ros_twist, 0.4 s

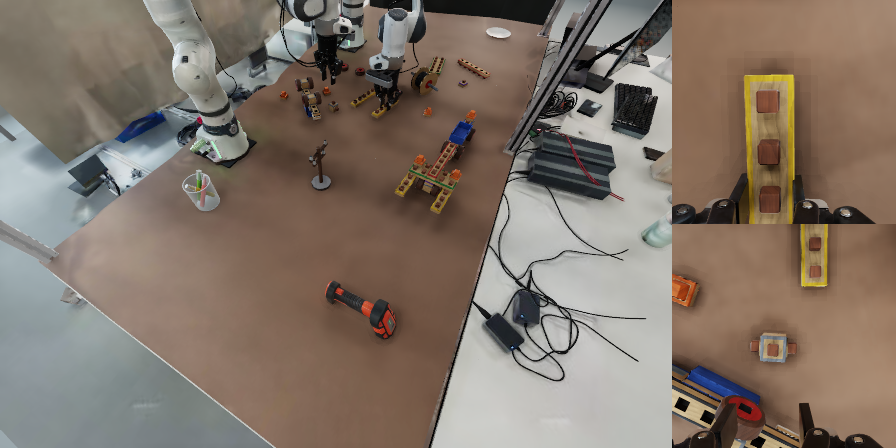R 224 -115 154, 0 -1 -100, 97 -23 0, 48. L 437 17 23, 1 -3 -100, -98 22 -2, 32. Camera 821 -1087 765, -29 48 -83, 87 49 -2

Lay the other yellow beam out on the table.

right_twist: {linear: {x: 0.000, y: 0.000, z: 0.000}, angular: {x: 0.00, y: 0.00, z: 0.00}}
right_gripper: {position: 0.047}
left_twist: {linear: {x: -0.001, y: 0.000, z: -0.003}, angular: {x: 0.00, y: -0.01, z: 0.00}}
left_gripper: {position: 0.000}
